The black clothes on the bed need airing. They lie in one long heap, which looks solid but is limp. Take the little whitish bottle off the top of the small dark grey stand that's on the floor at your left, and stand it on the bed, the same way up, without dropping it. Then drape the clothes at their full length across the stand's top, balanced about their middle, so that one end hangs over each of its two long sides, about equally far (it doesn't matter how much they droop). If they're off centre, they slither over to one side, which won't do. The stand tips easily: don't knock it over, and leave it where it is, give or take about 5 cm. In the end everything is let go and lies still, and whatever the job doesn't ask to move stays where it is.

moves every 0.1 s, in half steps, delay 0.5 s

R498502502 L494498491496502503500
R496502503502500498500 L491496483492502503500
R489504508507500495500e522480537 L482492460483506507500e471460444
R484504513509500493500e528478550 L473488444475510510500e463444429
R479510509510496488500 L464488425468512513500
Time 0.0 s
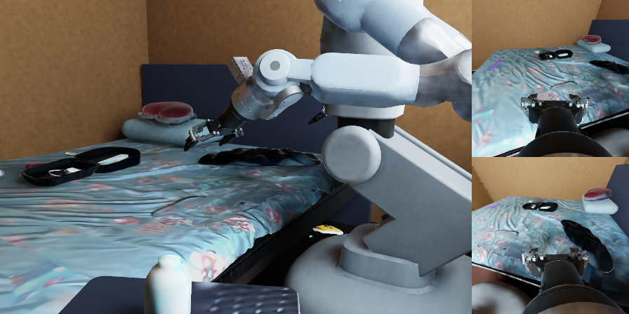C512 R567552641424561523531503595104e683506556 L478548505446559560575501567104e605507434

R476512514514498486500 L459484417466512513500
R469510519516498485500 L456482416466512513500
R465508520516498487500e499512569 L456482416464512516500
R465508522518498487500e509494596 L458482415464512516500e471438456
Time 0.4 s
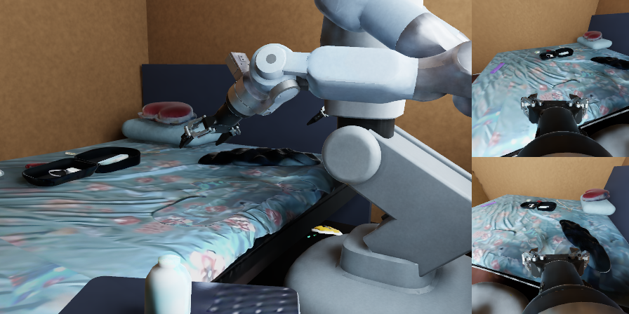C512 R565553643426562526532498595104e685506560 L474546499445563556577511563104e601503428

R466512517516498485500 L460482415466512513500e473438460
R466512517516498483500 L462484411462512514500
R472518517517496481500e493406703 L466484410462512514500
R476522516517496481500 L472484411462514516500
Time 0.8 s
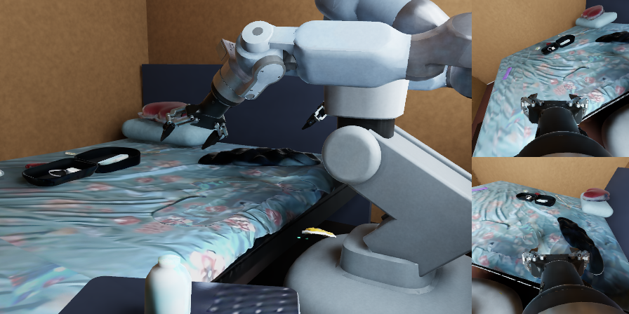C512 R561556648433567532531485594104e687505574 L466542483443569545580534550104e594493418

R475520518515498481500 L478484408460514516500
R471516521516498483500e426448645 L486488411459514510500
R470514525518496483500 L491490416459514507500
R470514525518498483500 L498492425457514497500
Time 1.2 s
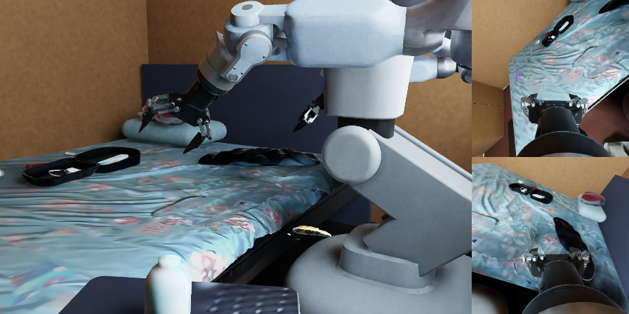C512 R554558653441569541528470591104e686495604 L458538466438572532579554531104e590483412

R468512527518498485500e402474596 L505494430458512488500
R468510529520498485500 L508492434458512488500
R468510531520498483500 L512494433456512489500
R466508532520498483500e393482565 L518496436455512487500
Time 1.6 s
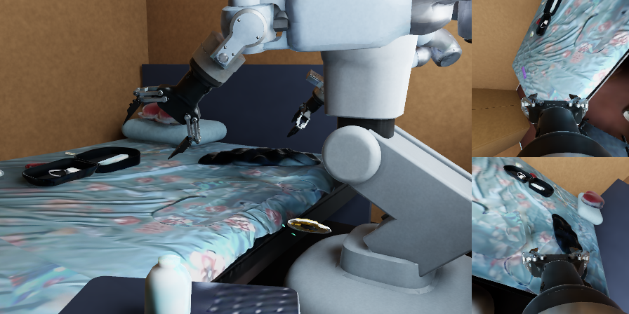C512 R549562656449571548523457588104e674484633 L454535448434573517575566505104e589474409

R466506540524500482500e382476561 L521498442457514486500
R462508540523500480500e375478556 L528498443457514486500
R460508541523498480500e372476548 L532500444457514486500
R460504543524498482500 L532500446457514486500e498480500
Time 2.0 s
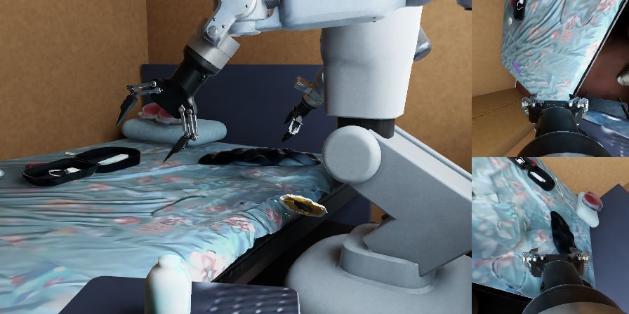C512 R544566660456571555517447583104e656480649 L456534434441581499579558479104e586463406

R465506536522498484500 L534502446457514486500e502496502
R470508529518498485500 L533502450460512488500
R474508528518500485500 L534504448460512488500
R476504526515500490500 L533504452462512488500e504498501
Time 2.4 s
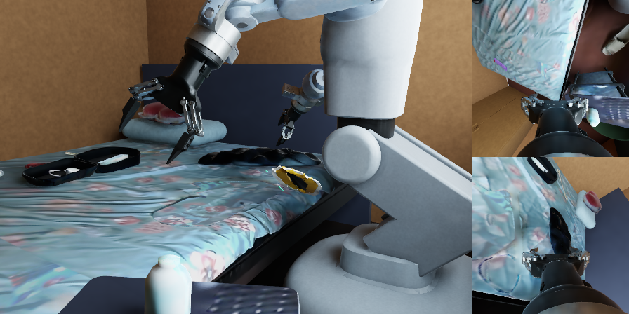C512 R538569665465569564509435575104e636478658 L460533421447582478580540456104e583453405

R479506520511500492500 L532506457466510487500e508516501
R490504516509500493500e452484502 L520506475479506493500
R491502507505500495500e456478501 L514506486487504494500
R493496507 L509502493495502497500e508518501
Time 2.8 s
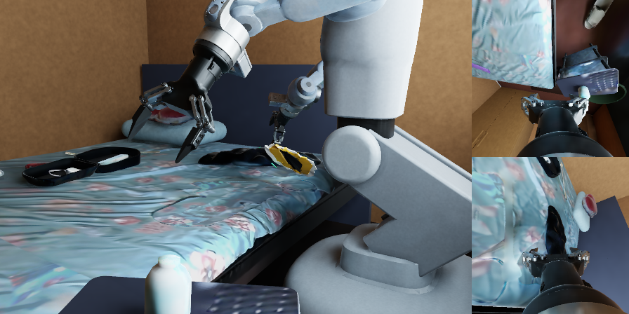C512 R533571671472563572501425566104e617475662 L466532409450576458578518439104e583450406

R495496507 L504502497e510522500
hold
hold
hold
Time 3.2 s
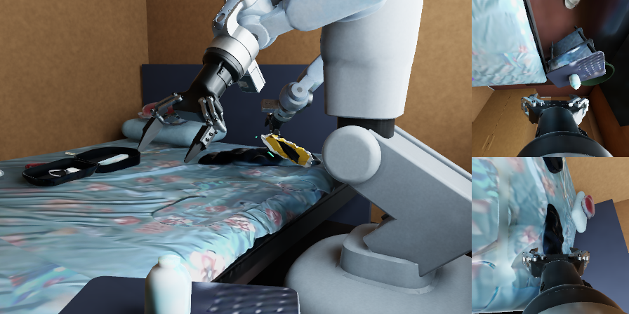C512 R530572673475561575497422562104e607474663 L470532403452570447575501434104e584450406

hold
R505506505 L508508487
R512514510 L514514475502500498500
R529532528500500500493 L528530449503502495500e549516517
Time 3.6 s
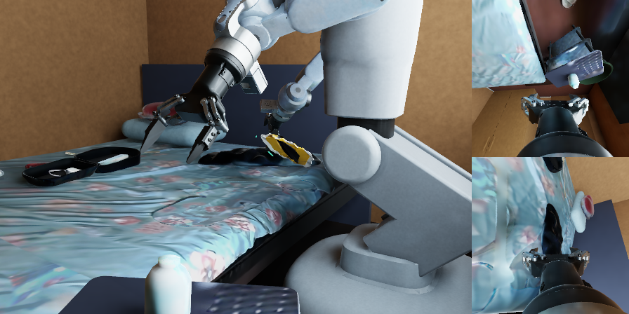C512 R530572674476560576497421562104e605472663 L471532403452570447574501433104e586451406

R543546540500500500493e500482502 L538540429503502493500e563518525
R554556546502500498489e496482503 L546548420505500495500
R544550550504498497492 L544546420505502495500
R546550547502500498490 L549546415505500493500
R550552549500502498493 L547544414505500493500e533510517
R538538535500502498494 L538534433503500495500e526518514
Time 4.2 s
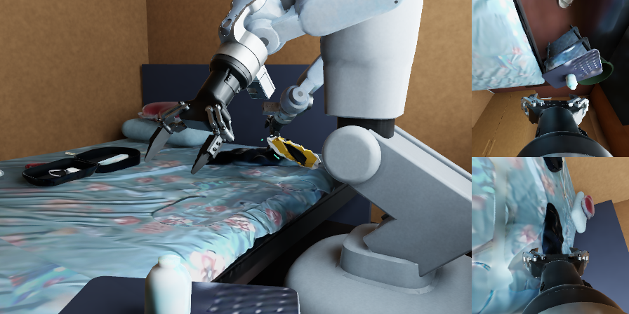C512 R534578678475561575498422562099e607472663 L475537394453572449573500431104e592452409

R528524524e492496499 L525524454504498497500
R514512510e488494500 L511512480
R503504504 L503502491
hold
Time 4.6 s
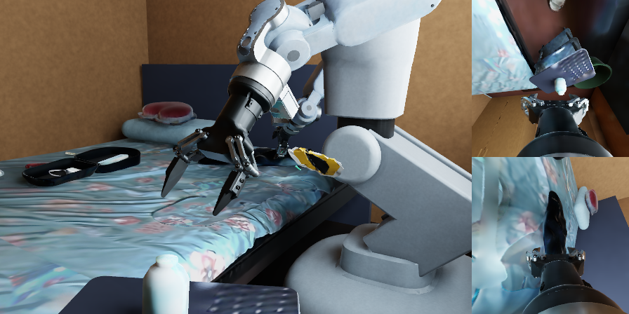C512 R542587687474560575497421562087e607471663 L483546380454576454571500429104e600452413

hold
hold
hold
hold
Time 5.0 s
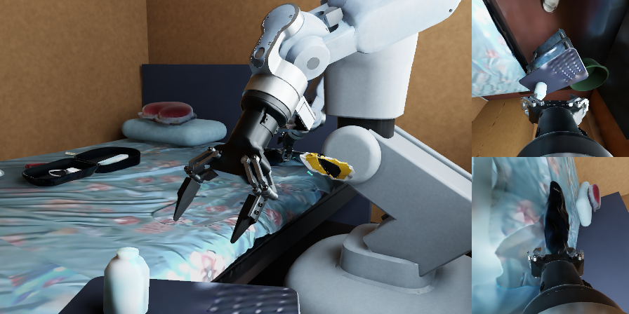C512 R546591690475560576497421561085e607471663 L486549374455577455571500430104e603454414

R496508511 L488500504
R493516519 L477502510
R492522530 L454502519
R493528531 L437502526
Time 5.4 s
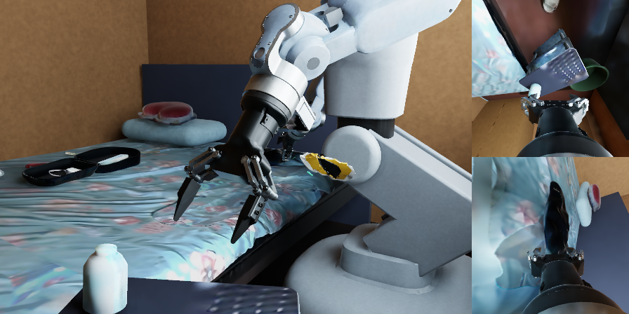C512 R545591690475560576496421561085e607471663 L486549374455577455571501430104e602454414

R494522525 L445500525
R496516523 L445504521
R496514525e481502497 L438510520
R498512525e482500499 L441512521
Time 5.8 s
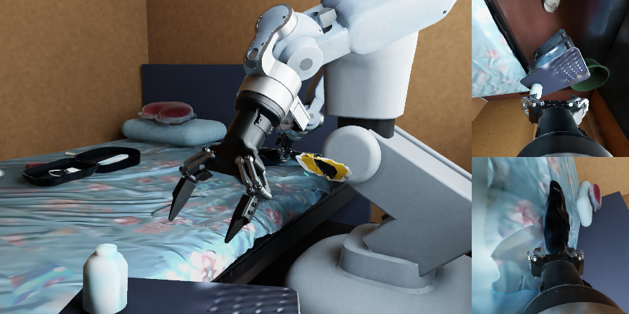C512 R544593693475561576497422562085e606472663 L483550375456577455572500430104e599455412

R497506523 L455530497500500500495
R499504522 L464548475500500500495
R502504516 L474542476
R505508507500500500477 L480538477500500500492
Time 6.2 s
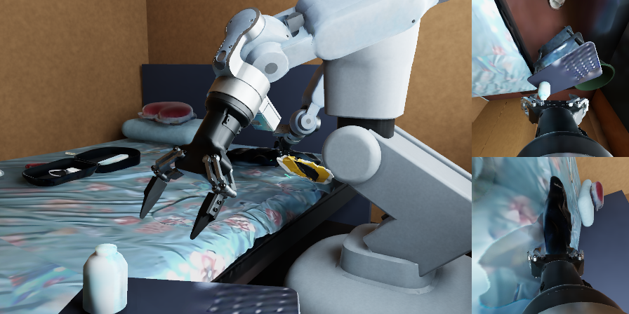C512 R543597697475561575497422562085e603473662 L470551380455577455571500430104e589459407

R507512503500500500477 L474542476500500500493
R506514501500500498460 L480538475500498500490
R510516498500500498465 L485528480500498500494
R510516496498500498460 L492516489500500500460
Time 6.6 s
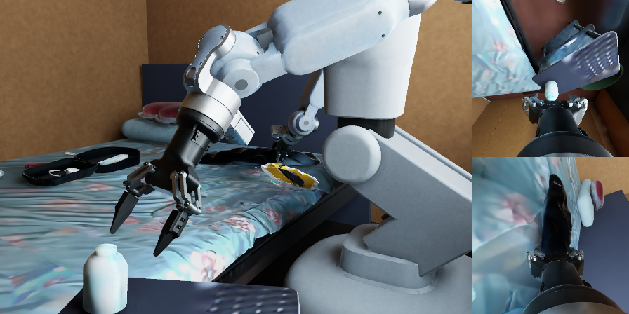C512 R541598701475560576497421561085e601473662 L463558378455577455571500430099e579463404

R509514494498500498460 L495506497500500500460
R509512494498502498460 L498500500500500500467
R511512494497502496460 L498500502500500500486
R511504494 L500496502500500500491
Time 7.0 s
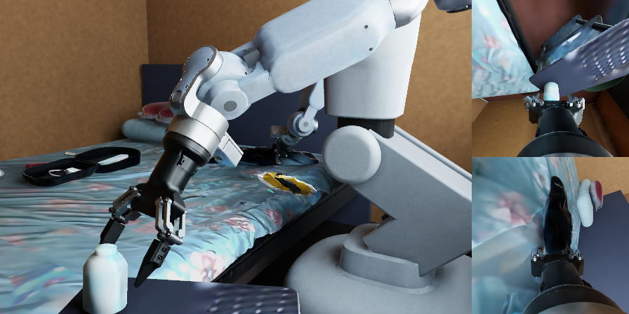C512 R541598702474559576498421561066e601474662 L459564374455577455571500430089e574465403

R511496494 L500492502500500500491
R509486494 L498474502500500500491
R508480497 L502458500
R506486497 L500458498
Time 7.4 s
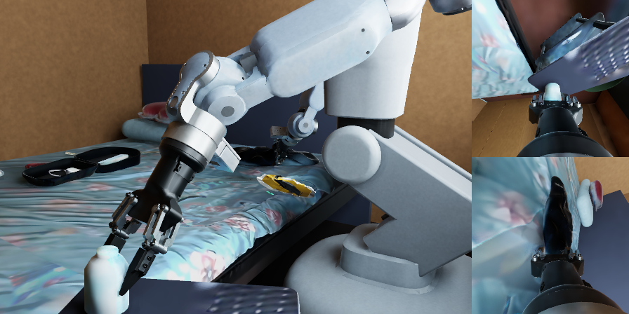C512 R541599703474559577498421561065e601474662 L458565373455577455571500430057e573466403

R504496497 L500472500
R504500499e488494500 L500482500
R504500499e488492500 L502486500
L502486500
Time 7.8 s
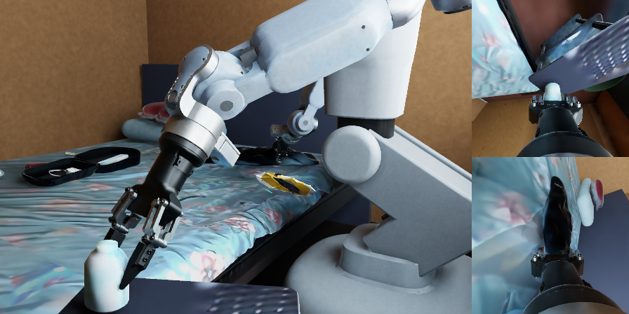C512 R542596702475560576497421562065e602472662 L458561374455577455571500430057e574465403

L502486500
L500486500
L502488500
L502494500
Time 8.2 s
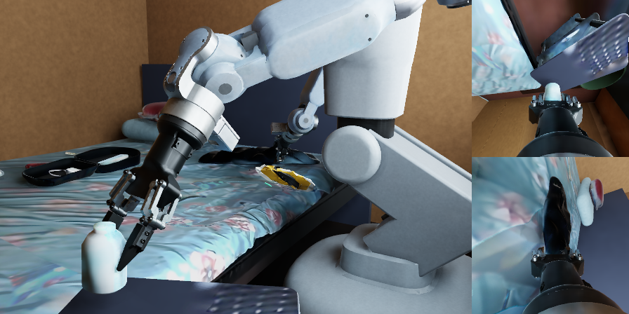C512 R542596702476561576497422562065e602471663 L458557374455577455571500430056e576464403

hold
hold
hold
R492500489500496502490 L491498509498504500490
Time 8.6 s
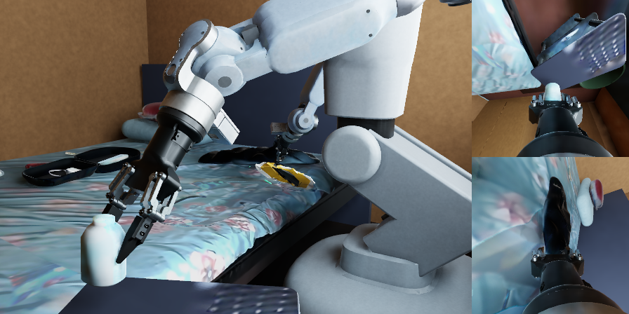C512 R542596702475560576497421562065e601470663 L458554374455577455571500430056e576463403

R484500476500490502490 L479498521498508500490
R468502448500482500490 L451500548500516500490
R457502430500478500490 L430502570502522500490
R451502421498476500490 L418502582500524502490
R455502422498476498490 L415502580500526502490
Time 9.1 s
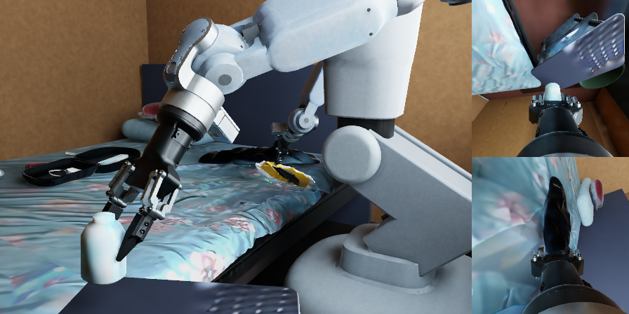C512 R542596701475560576497421561065e601470662 L458554374455577455571500429056e575463403

R458502424500476498490 L414508582500526500490
R451500423500474500490e483510495 L415514578500526500490
R453500422500474500490e483510495 L415526580500528500490
R457502422498476500490 L418534574500526500490
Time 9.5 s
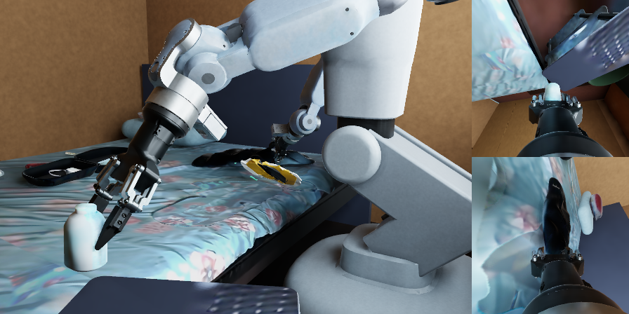C512 R534595690464560572489421560065e598471662 L446554386449577461561500421056e567463402

R455502420498476500490 L420542571500526500490
R457502422500476498490 L423548567500526500490
R455502422500474500490 L427558564500526500490
R453500422500474500490 L428562560498528500490
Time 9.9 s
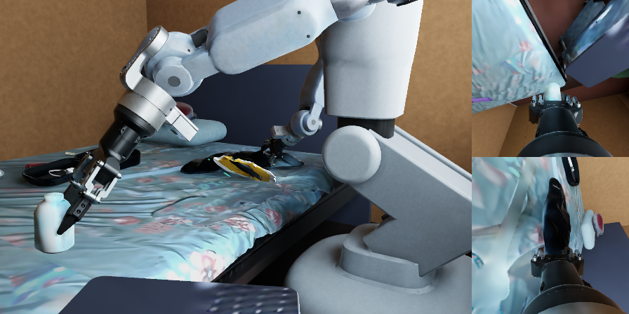C512 R526595676453560565478421557065e593472661 L429557403443577472544500410056e552463402

R456500424498476500490 L443576547498520498490
R455500422498476500490 L453588534498510498490
R455500422500476500490 L474584516496504499490
R455500422500476498490 L492572499494502499490
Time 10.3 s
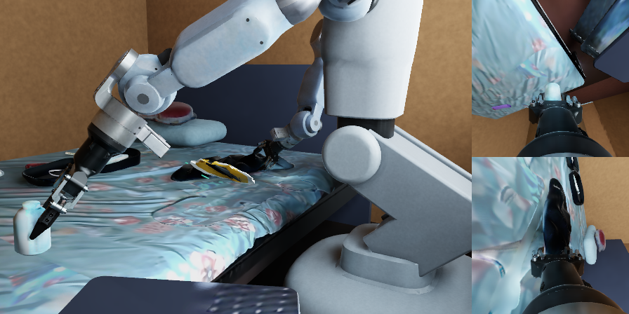C512 R516595660442560556469421552065e587473659 L413566419438577484526501403056e533462406

R454500424500474498490 L504550489
R454498424500474500490 L503532491
R454500426500476500490 L501520494
R454500426500476500490 L500518498
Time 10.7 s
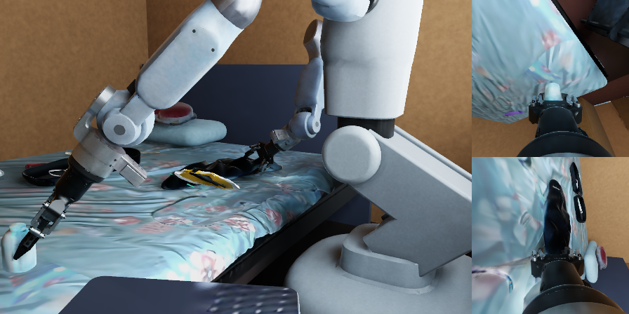C512 R508595645434560545461421547065e580474656 L402581429436576491517502401056e512459414

R458490436498478498490 L500512498
R465484445495482495490e456464479 L499504496
R471472458492492487490e461438484 L498500498500500500522
R475464459489496480490 L498500498500500500522
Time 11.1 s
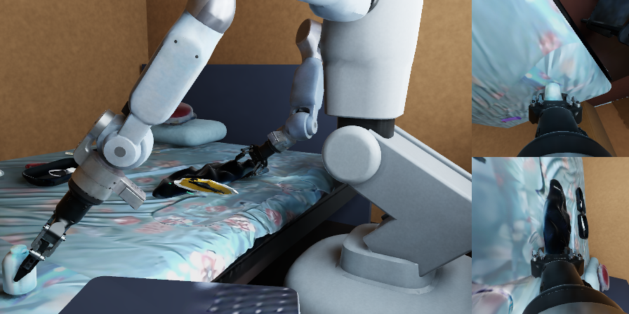C512 R499595630427560533453421540064e572473652 L403589428437577490517500401056e503458420

R479460471487498484490 L500500500500500500540
R482464475490498487490 L500500500500500500531
R492482485495500493490e486462490 L500500500500500500521
R493490493e486482490 L500500500500500500507
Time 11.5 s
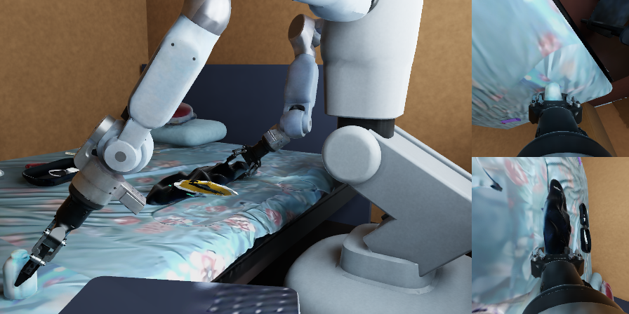C512 R493593619428565522444426537064e565467649 L403590428437577490516500401059e501458422

R499498496
hold
hold
hold
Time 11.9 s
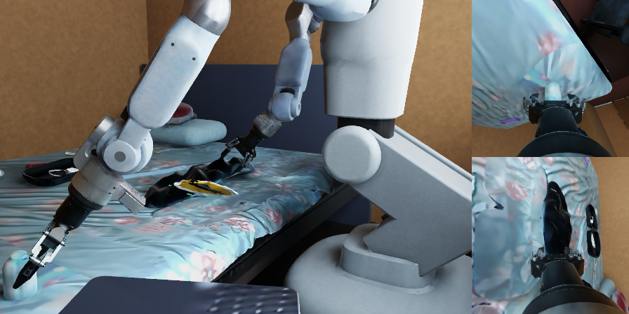C512 R490587615435574518437434541064e562457648 L403590427437577489517500401102e501458422

L507486503
L515474504
L528442508
L539416514
L543408540503504504500
L543410566501510506500
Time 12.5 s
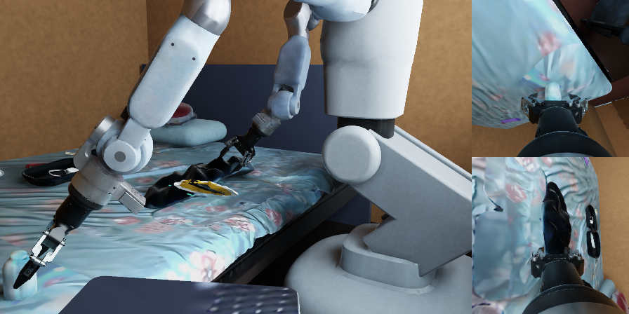C512 R490587614434573517437434541064e561456647 L403590427437577489516499401103e505459419

L541438597496522511500
L540464611490530512500
L545488618485534508500
L542494615485532510500
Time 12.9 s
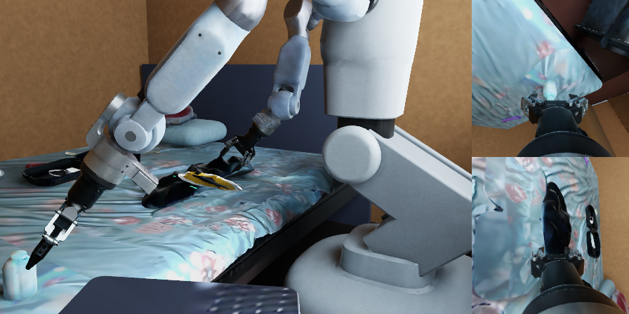C512 R490587614434573517437434541064e561456647 L412577428438577488515497401103e520460410

L545498617485532510500
L546498614485534508500
L544498615485534506500
L544498613485532508500
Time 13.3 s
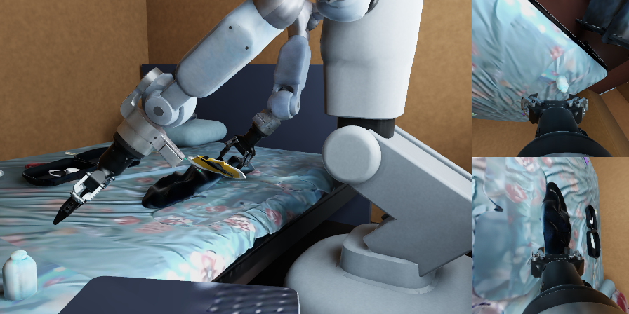C512 R490587614434573517437434541064e561456647 L419567447430571494497490401103e529461406

L544498615485532508500
L548500612483534509500
L548500612483534511500
L550504610483534509500
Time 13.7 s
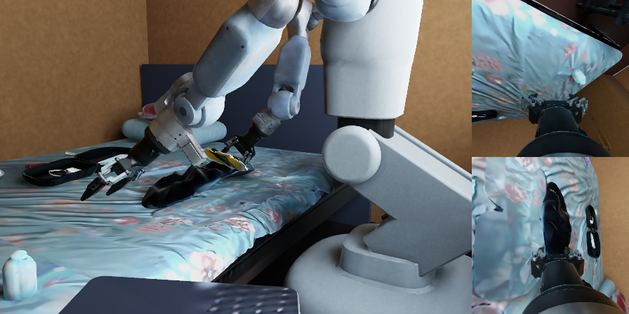C512 R490587614434573517437434541064e561456647 L426566469424565504476477406103e522459409

L552508609483536509500
L551508607483536511500
L555512605483536511500
L557514602484538513500e420510594
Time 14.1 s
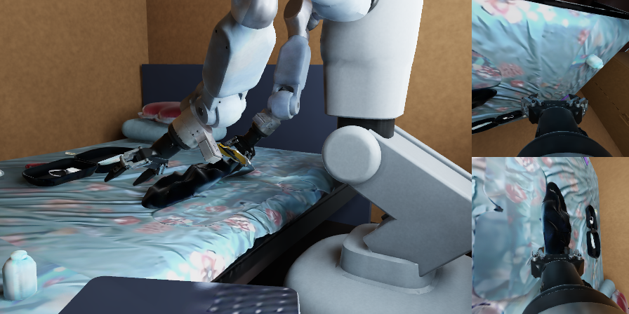C512 R490587614434573517437434541064e561456647 L434564492421560514458464417103e508459417

L558516600484542517500e423514601
L556516601487544520500
L555522595487544520500
L559528592485544521500
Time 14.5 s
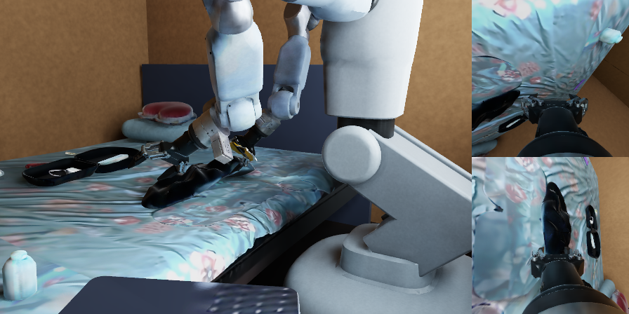C512 R490587614434573517437434541064e561456647 L443565514421555527443450435103e493460430

L559528590485544521494
L561530590487544520494e467530602
L560530588487544522493e474528603
L563532589486546525500
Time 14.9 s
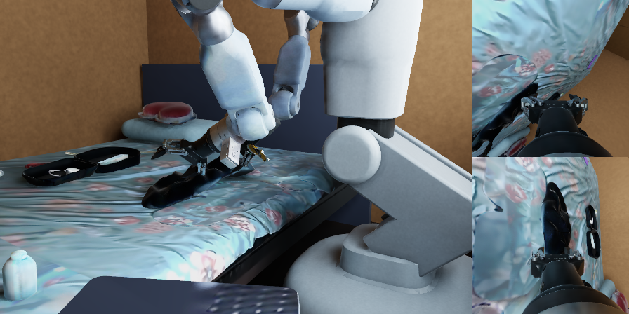C512 R490587614434573517437434541064e561456647 L455567536426548546434437460103e480464449

L562532587485546523500
L560532588487546522500
L556530584487544522500
L555530580487542522500
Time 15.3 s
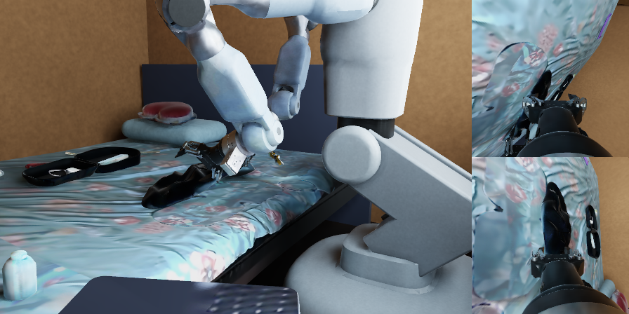C512 R490587614434573517437434541064e561456647 L467572555437542565436424488097e473470468

L538520559492530515500
L520512539496520511500
L504504515497508507500
L499500506e501494516
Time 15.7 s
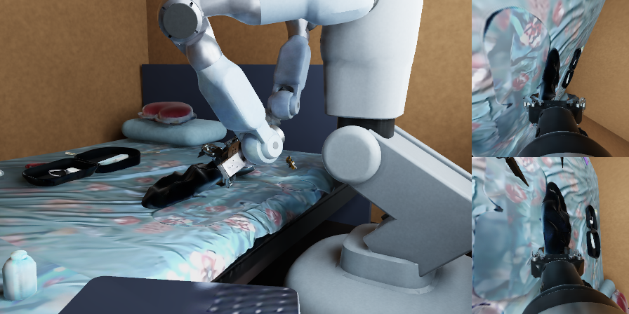C512 R490587614434573517437434541064e561456647 L481579573454540579450415514095e471473486

L496498501e500494510
L498496502
L496496501
L498496502
